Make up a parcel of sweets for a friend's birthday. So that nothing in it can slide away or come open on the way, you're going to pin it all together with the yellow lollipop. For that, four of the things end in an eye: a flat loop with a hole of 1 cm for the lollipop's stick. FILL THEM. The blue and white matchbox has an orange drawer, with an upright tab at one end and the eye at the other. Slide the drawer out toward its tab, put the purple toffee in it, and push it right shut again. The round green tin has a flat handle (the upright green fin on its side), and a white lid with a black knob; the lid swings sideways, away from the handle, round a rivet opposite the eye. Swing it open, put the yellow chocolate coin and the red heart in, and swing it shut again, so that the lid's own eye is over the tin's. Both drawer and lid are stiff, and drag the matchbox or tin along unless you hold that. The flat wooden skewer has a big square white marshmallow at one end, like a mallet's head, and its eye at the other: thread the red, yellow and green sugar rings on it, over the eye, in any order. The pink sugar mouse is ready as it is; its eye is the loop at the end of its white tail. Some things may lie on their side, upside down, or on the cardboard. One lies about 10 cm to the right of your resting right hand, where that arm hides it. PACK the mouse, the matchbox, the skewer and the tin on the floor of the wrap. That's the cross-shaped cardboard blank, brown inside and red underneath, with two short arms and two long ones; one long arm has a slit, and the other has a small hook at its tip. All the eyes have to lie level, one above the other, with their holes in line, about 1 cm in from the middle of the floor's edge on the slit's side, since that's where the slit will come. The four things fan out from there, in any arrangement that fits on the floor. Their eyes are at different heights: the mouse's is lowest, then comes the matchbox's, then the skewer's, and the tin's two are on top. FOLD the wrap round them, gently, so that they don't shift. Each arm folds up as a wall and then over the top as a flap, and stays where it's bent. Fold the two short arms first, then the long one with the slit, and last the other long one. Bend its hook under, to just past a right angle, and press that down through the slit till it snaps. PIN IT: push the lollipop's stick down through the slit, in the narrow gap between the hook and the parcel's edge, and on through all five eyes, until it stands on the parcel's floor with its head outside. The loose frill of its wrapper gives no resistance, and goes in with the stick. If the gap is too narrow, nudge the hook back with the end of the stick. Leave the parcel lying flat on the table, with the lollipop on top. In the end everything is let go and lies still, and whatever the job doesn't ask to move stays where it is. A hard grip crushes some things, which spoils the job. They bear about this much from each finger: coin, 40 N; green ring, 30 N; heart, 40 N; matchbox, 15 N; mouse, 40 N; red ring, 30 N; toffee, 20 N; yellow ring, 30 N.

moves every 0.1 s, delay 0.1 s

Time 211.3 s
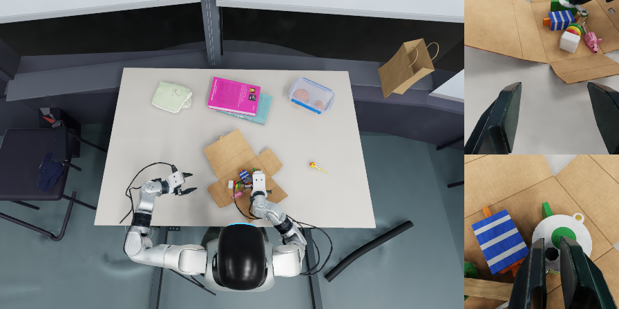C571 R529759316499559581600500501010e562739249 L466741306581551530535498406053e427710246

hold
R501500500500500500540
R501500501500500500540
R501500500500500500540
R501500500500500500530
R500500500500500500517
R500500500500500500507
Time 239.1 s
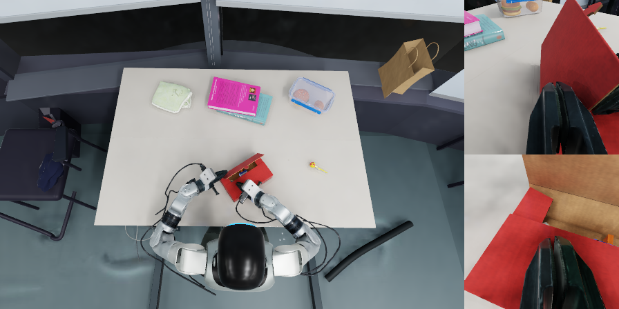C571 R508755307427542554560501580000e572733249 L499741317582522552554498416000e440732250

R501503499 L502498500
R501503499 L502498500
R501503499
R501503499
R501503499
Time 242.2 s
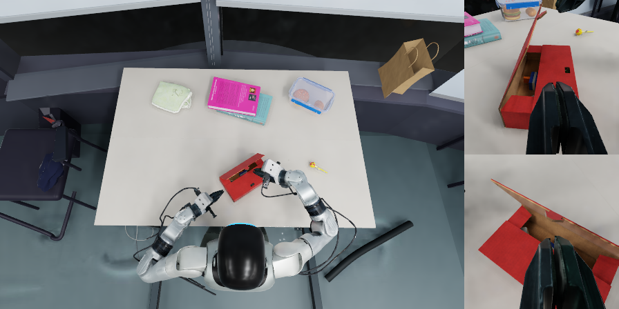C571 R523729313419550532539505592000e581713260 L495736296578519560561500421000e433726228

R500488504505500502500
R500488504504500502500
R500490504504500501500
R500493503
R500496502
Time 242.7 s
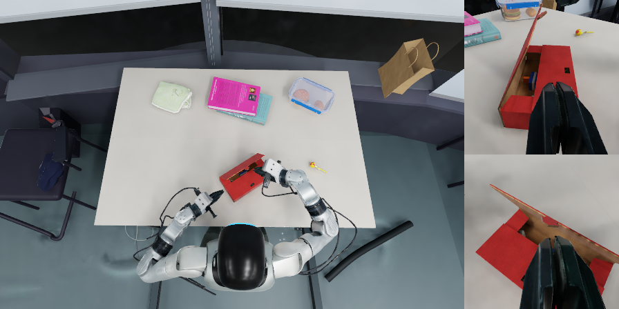C571 R524727314419548533539502592000e581712260 L495736296578519560561499421000e433726228

hold
hold
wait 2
R493500503
R486500506
R481502508
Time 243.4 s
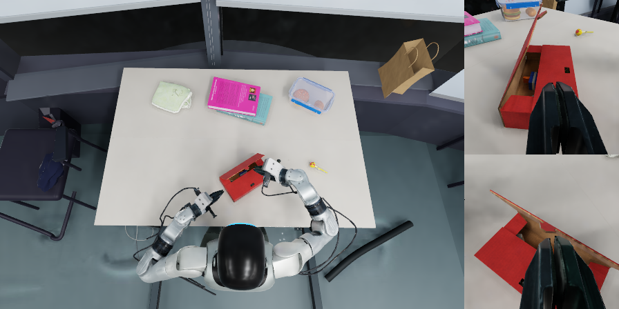C571 R522725315418547534538501592000e580712261 L495736296578519560561499421000e433726228

R482506509498500499500
R488506506
R495506503
R499505500
R498506499
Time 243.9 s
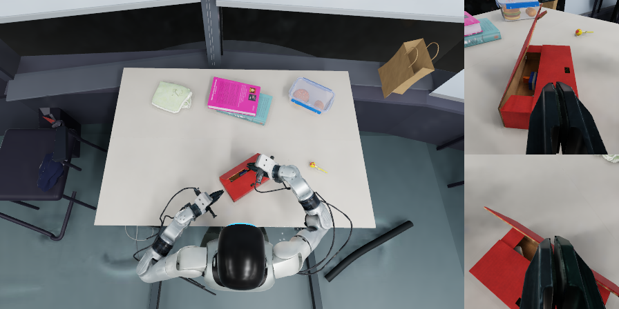C571 R517725318418547533538501592000e577713266 L495736296578519560561499421000e433726228

R498509499
R499510497
R500509496
R501507495
R501506494
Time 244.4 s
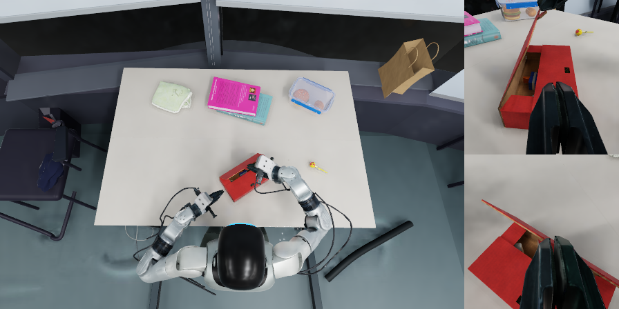C571 R517728317418548533538502592000e577714265 L495736296578519560561499421000e433726228

R502507494
R502507495
R501507497
R500507498
R499506498
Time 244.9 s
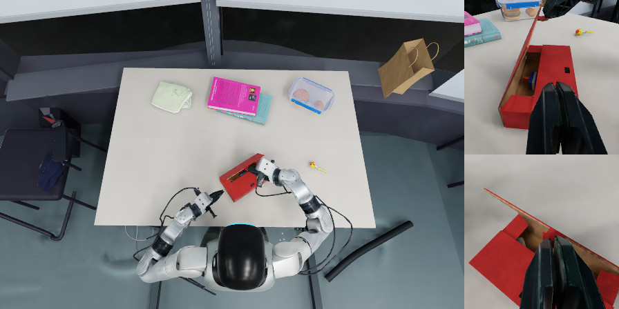C571 R518731316418548533538502592000e578715263 L495736296578519560561499421000e433726228

R499504498
R498504498
R498503498
R498503498
R498503498
R499503498
R499502499
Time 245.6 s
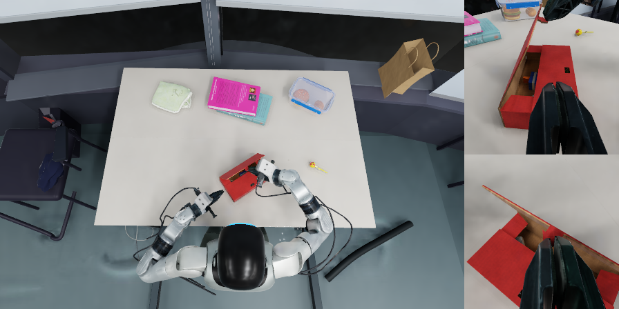C571 R518732316419548533538501592000e578716262 L495736296578519560561499421000e433726228

hold
hold
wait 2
R502494497
R504488494
R504484498
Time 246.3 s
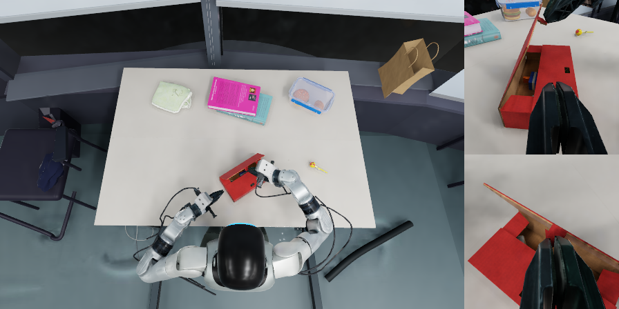C571 R519731315419548533538501593000e578715262 L495736296578519560561499421000e433726228

R502485504
R500490512
R500496517
R499501519
R500502521
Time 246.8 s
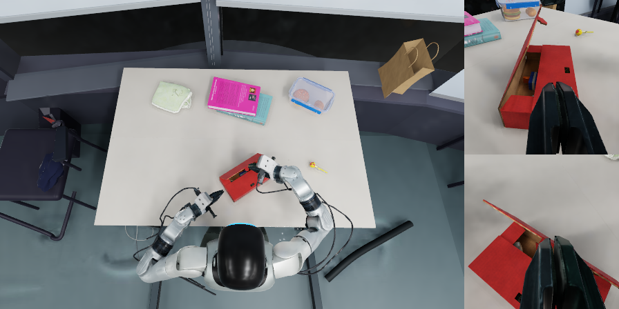C571 R518727318418547533538501592000e577713265 L495736296578519560561499421000e433726228

R500502521
R500502521
R500508516
R501513511
R505514499
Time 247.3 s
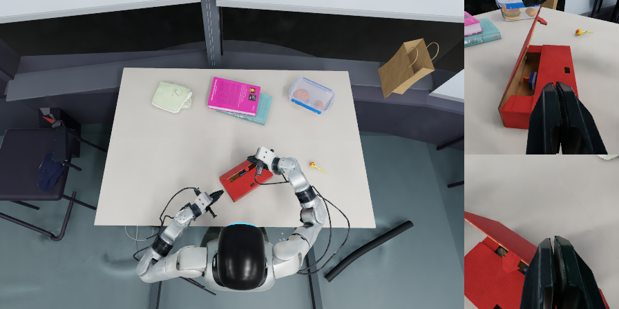C571 R518729326419548533539502592000e573713269 L495736296578519560561499421000e433726228

R510513489
R512512483
R512513483
R510514485
R509515486
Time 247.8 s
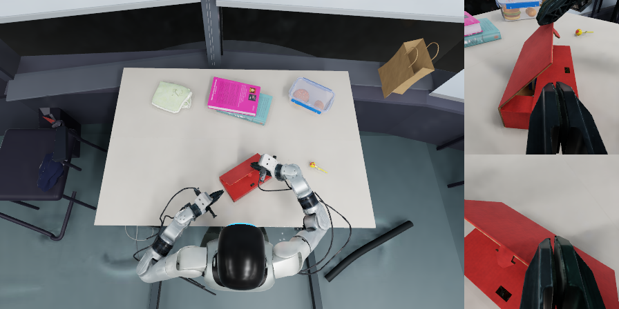C571 R522736321419549533538502592000e576716264 L495736296578519560561499421000e433726228

R508516487
R508517488
R507519491
R507521492
R505519495
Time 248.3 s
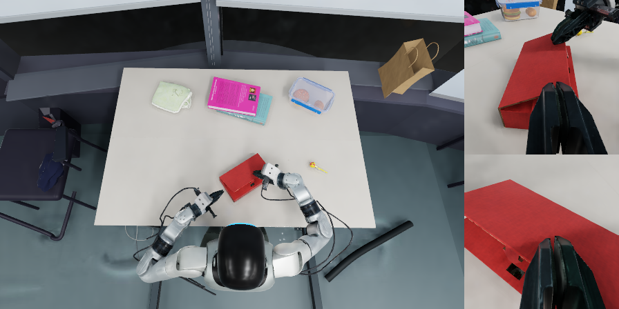C571 R525744315418547533538502592000e579720258 L495736296578519560561499421000e433726228

R504518496
R503515498
R503515498
R503515498
R502514498
